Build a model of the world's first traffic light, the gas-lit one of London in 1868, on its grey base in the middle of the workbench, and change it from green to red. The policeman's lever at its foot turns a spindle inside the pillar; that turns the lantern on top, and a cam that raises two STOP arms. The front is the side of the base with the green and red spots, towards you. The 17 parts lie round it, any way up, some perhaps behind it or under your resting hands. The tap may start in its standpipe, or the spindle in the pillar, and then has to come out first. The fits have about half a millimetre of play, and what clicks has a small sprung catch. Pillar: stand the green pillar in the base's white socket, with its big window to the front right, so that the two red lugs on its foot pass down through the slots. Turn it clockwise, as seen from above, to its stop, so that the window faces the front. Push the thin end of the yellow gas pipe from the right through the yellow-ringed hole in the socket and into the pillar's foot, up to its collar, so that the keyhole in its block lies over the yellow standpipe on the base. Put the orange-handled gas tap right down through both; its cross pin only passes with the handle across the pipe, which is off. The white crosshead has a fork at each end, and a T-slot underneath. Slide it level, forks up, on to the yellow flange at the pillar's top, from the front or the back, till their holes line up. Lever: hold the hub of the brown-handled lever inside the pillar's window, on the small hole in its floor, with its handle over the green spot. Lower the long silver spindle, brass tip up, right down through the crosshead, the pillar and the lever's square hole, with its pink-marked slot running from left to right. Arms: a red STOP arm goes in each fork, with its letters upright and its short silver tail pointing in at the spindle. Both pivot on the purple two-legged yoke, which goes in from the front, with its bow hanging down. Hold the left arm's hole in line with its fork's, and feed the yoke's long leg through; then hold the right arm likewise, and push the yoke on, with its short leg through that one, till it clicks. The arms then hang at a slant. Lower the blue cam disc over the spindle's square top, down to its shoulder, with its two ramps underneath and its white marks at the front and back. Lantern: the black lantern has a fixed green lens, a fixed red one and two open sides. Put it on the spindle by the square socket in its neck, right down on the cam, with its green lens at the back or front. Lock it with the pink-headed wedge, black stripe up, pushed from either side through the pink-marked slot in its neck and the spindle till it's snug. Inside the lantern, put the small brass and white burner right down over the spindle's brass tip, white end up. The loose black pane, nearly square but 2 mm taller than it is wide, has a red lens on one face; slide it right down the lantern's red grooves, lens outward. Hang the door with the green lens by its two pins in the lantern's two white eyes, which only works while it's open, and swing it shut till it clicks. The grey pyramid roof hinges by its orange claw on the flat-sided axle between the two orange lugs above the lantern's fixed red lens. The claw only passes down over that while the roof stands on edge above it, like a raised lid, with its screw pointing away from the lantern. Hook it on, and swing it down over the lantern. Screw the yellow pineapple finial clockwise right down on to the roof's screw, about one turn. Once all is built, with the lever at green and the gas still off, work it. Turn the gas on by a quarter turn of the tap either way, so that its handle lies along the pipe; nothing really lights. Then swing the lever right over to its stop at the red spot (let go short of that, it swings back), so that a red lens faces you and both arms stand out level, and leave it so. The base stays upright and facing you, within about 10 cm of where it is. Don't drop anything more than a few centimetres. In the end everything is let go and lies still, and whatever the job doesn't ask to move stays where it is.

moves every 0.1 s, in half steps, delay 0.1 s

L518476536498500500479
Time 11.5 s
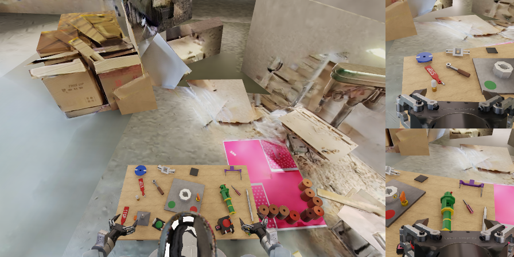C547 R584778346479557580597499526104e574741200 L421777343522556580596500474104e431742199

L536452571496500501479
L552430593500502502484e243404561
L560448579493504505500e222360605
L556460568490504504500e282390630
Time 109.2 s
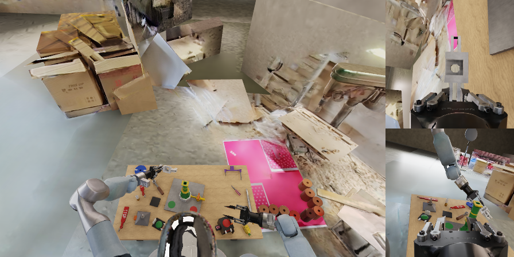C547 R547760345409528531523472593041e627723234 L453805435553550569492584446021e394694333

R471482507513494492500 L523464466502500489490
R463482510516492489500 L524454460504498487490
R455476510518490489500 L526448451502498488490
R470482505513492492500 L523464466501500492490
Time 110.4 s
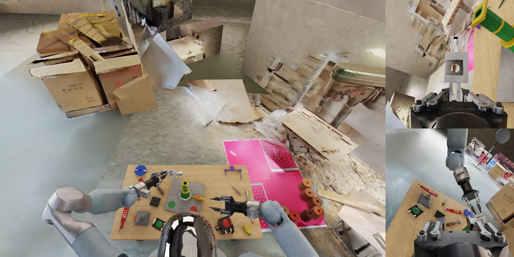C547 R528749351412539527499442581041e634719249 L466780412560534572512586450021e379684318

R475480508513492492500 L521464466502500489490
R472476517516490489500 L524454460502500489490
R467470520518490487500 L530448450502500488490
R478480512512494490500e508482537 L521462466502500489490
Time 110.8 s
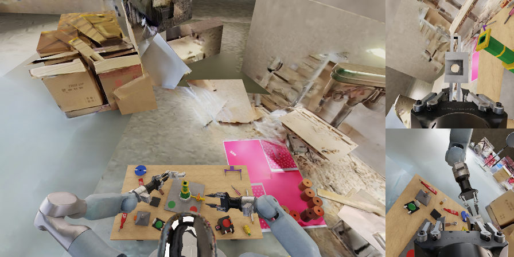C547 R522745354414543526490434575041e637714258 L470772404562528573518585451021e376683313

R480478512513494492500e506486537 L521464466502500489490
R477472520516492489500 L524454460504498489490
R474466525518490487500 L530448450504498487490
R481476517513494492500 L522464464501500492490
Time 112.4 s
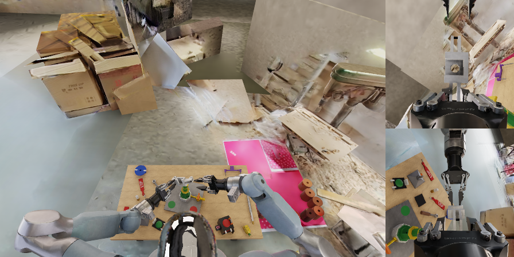C547 R509728366421554528462420547041e631724291 L483747381565510575539581456021e367684297

R497492509504500497500 L507490491
R497494509504500497500 L507490491502500498490
R497494505504498497500 L505488491
R499496504 L503494493
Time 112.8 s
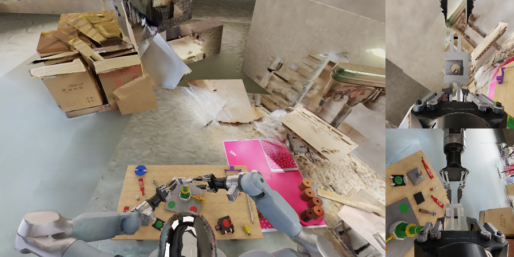C547 R508727368421555528460420544041e630724293 L485745379565509575540581456021e367684296

R501498504 L501496496
hold
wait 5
R485512507
R474522512
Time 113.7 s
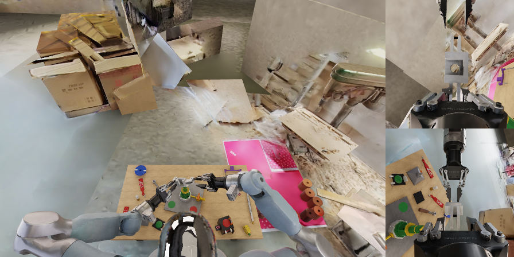C547 R508727368422555528459420543041e629725294 L485744378565508575540581456021e367684296

R471522511
R483512509
R485508507
R485508509
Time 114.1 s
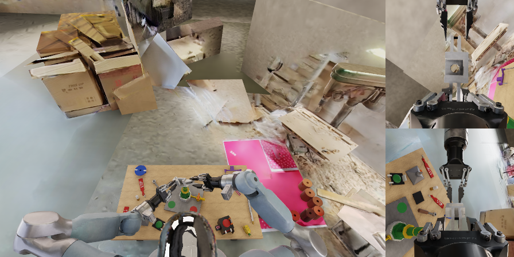C547 R503731370422555528459420544041e626728298 L485744378565508575540581456021e367684296

R485508507
R492504503
R494502503
R492504503
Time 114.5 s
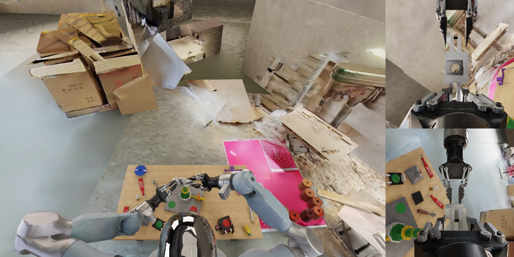C547 R501732371422555528459420544041e624730300 L485744378565508575540581456021e367684296

R488504504
R489504506
R491504506
R496502503500500502466
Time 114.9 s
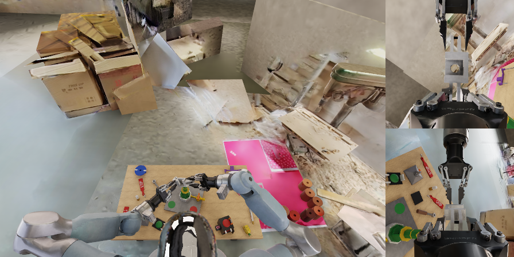C547 R499733372422555528459420544041e623731301 L485744378565508575540581456021e367684296

R498500500500500502466
R500500500500500502476
R502500502500502500487
R502498502500502500487
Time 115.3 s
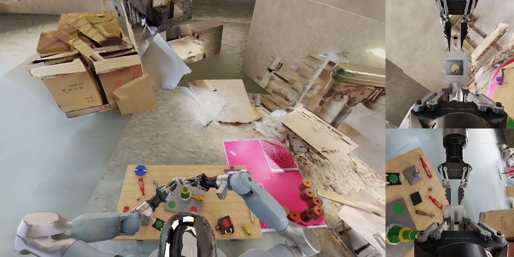C547 R499734372421555528460419543021e623732301 L485744378565508575540581456021e367684296

R502498502500500500487
hold
hold
hold
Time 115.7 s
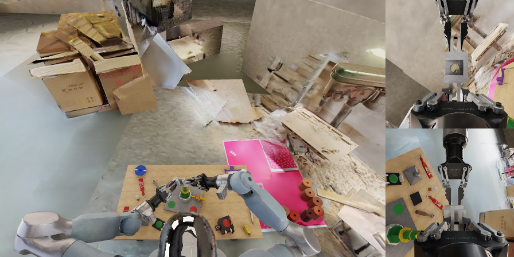C547 R499734372421555528460419543021e623732301 L485744378565508575540581456021e367684296

hold
L500500502500500498516
L500500502500500498516
L500502500500500500513
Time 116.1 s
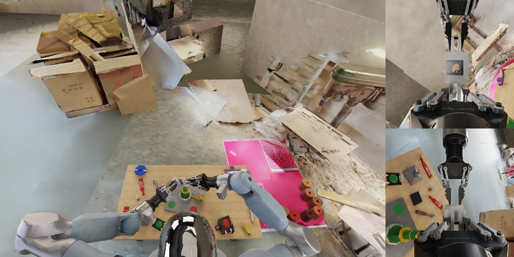C547 R499734372421555528459420543021e623731301 L485744378565508575541580456027e367684296

hold
hold
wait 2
L485500482
L470498464
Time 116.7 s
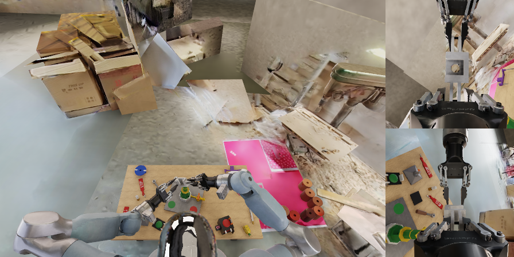C547 R499733372421555528459420543021e623731301 L484744378566508575540581457035e366685294

L461496458
L463494458
L447496474
L434496491
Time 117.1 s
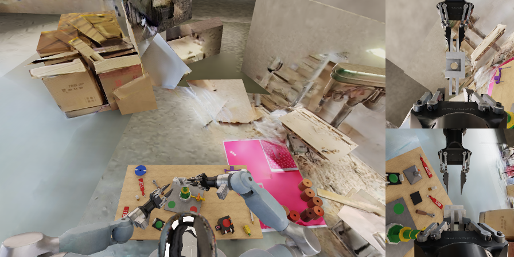C547 R499733372421555528460420543021e623731300 L477744370566508575540581456035e362687275

L438498502
R517502503510498500490 L437496509
R536504508520494499490 L431496512
R544510507522492496490 L424496517
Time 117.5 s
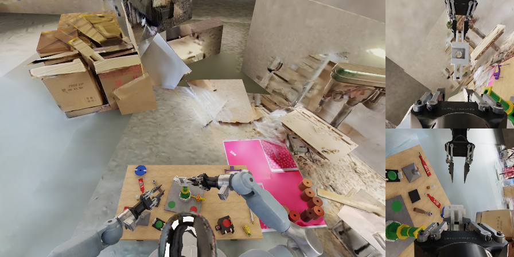C547 R501733373421553530459417538021e625730298 L465743369566508574540580455035e362693254

R542510509522492498490 L423498515
R544510511522494498490 L421498515
R546512511520494499490 L421500513
R553512511526492498490 L453502510
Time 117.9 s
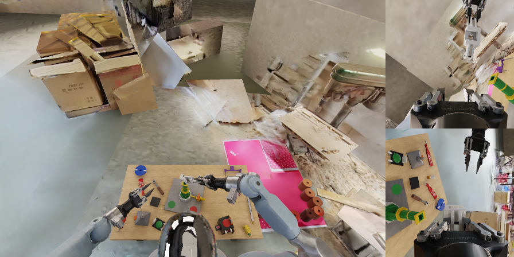C547 R510734375419548534456412520021e630726287 L450743371566508575540580456035e365696242

R563514514530490497490 L481502505
R567516513530490497490
R570516517530490497490
R567516515532490497490
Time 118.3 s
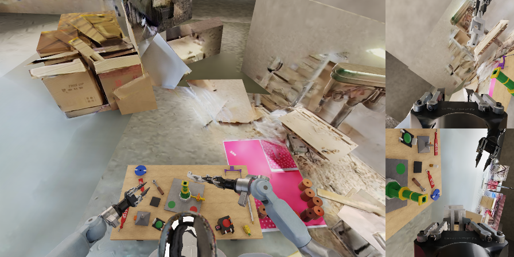C547 R522735377417541537454411495021e635721276 L446743372565508575540580457035e365697240

R570514517532492499490
R563514516531490501490e515464469
R562520518530490497490e515460481
R552528520530490497490
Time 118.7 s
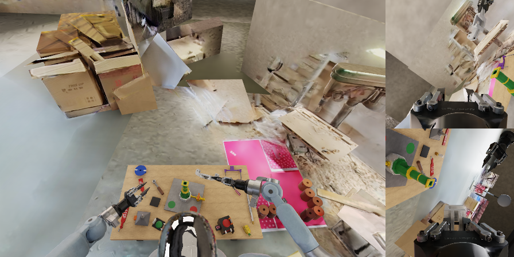C547 R534736380414531539455417467021e636719268 L446743372565508575540580456035e365697240

R540528522530490499490
R524528524530492499490e498504511
R514530526532492499490e504490522
R500542522532488497490
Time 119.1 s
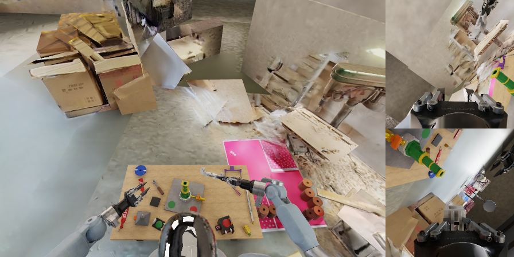C547 R540740384411523539457429444021e635722268 L446743372565508575540580456035e366697240

R488546526530490499490
R470546529531490501490e474552539
R458548529530490499490e469554544
R471534521518494499490
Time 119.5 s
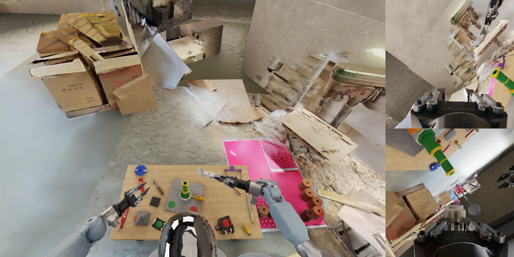C547 R536749389408515536462446425021e631729275 L446743372565508575540580456035e366697240

R469532519516494499490
R460540525524492498490
R461538519518492501490
R463538522518494499490
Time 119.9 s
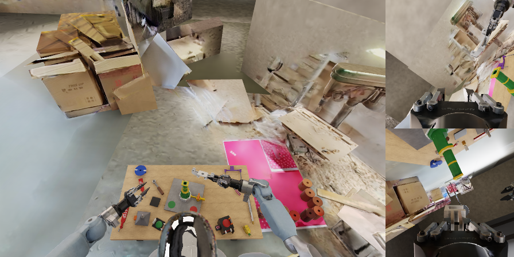C547 R528756392406511533466459415021e624738282 L446743372565508575540580456035e366697240

R456544528526492498490
R459538521520492501490
R464540524518494499490
R458544527524492498490
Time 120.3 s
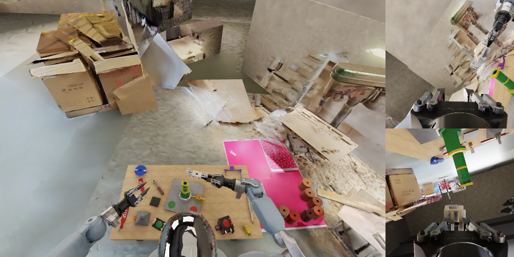C547 R520763397404506529471474408021e617746289 L446743372565508575540580456035e366697240

R461540521520494499490
R469536519516496499490
R470532517516494499490
R470530515512494500490
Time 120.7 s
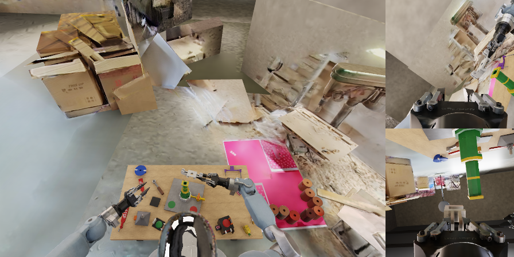C547 R512770400403503524476490404021e609751296 L446743372565508575540580456035e366697240

R480526513510498498490
R484522511508498499490
R489514506
R491508497502500500490
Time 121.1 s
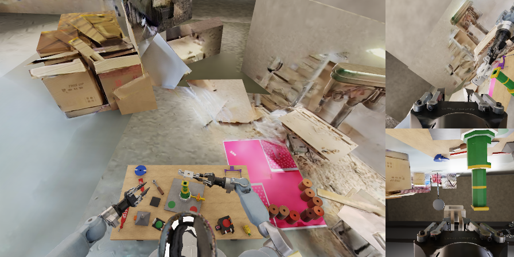C547 R508774402402501522478497402021e604753300 L446743372565508575540580456035e366697240

R492508491504500499490 Le503508493
R490508488 Le503508493
R492508489
R490508488502498500490
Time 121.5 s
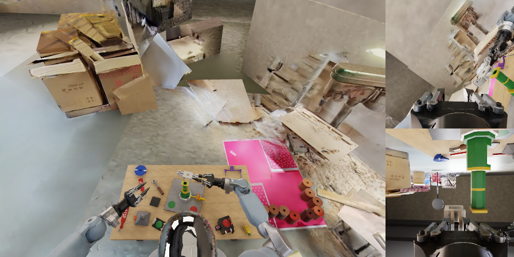C547 R507774401402501522478499402021e603753300 L446743372565508575541580456035e366698239

R492508489
R492508491
R493506493
R495504497
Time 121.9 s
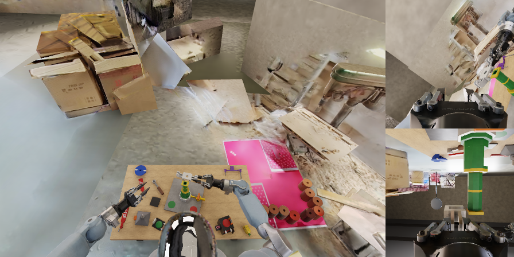C547 R506775400402501521479500402021e603754299 L446743372566508575541580456035e366698239

R496504499
R498504498
R498504498
R498504498
R498504498
R498504498
R498504500
hold
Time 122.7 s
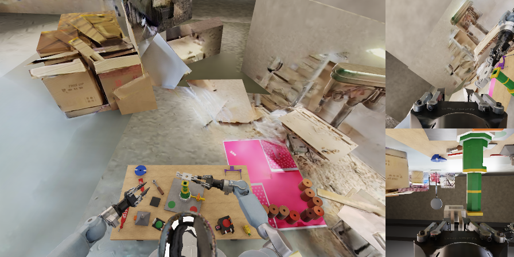C547 R505775399402501521479500402021e603754299 L446743372565508575541580456035e366698239

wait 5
R500500498502498500490
hold
R497502496502498498490
R497502496502496498490
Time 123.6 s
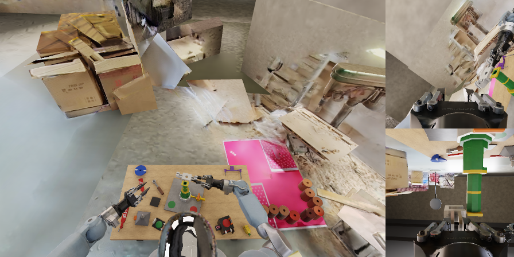C547 R505776399402501520480501402021e603754299 L446743372565508575541580456035e366698239

R499498494
R499498494
R499500492
R499500492
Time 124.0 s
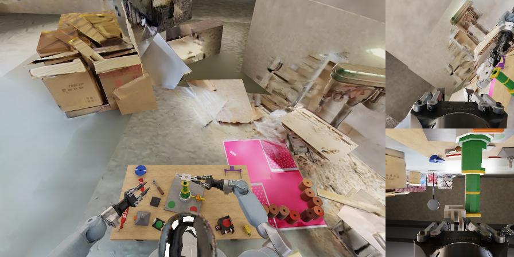C547 R505776398402502519481501402021e603754300 L446743372565508575541580456035e366698239

R500502488
R500502486
R497500484
R497502484
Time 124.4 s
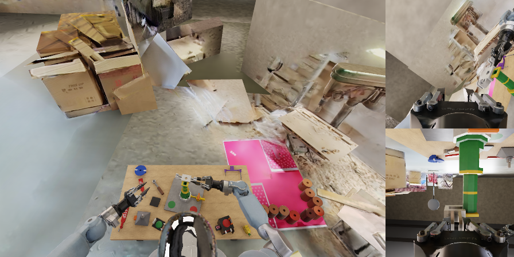C547 R504776396402502519481502402021e604754298 L446743372565508575541580456035e366698239

R498500486
R500500486
R499500484
R500500486
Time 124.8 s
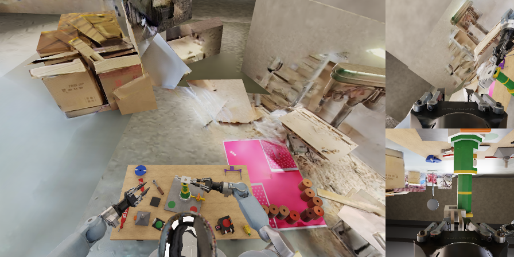C547 R504776394402502519481501402021e605754296 L446743372565508575541580456035e366698239

R498500486
R498500486
R500500486
R500500486
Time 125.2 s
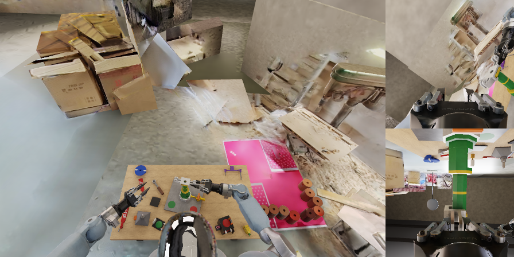C547 R503776391402502519481501402021e606754294 L446743372565508575541580456035e366698239

R500502486
R498502486
R498502490
R499500494
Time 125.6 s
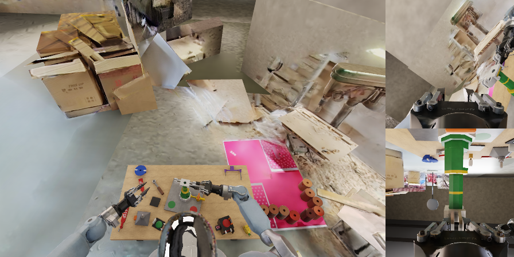C547 R503776389402501519481501402021e607754292 L446743372565508575541580456035e366698239

R501502496
R501502496
R499502496
R499502496
R501502496
R501502496
R499502496
R499502496
R501502496
R501502496
R499502496
R499502496
R501502496
R501502496
R499502496
R499502496
R501502496
R501502496
R499502496
R499502496
R501502496
R501502496
R499502496
R499502496
R501502496500500500514
R501502496500500500511
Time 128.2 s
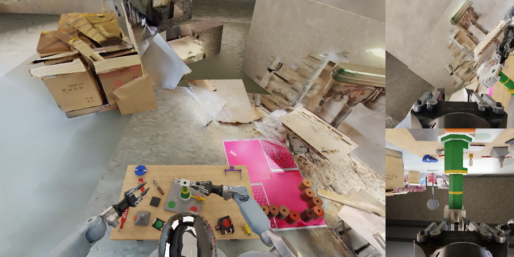C547 R503776389402501519481502402021e607754292 L446743372565508575541580456035e366698239

R499500496500500500509
hold
hold
hold
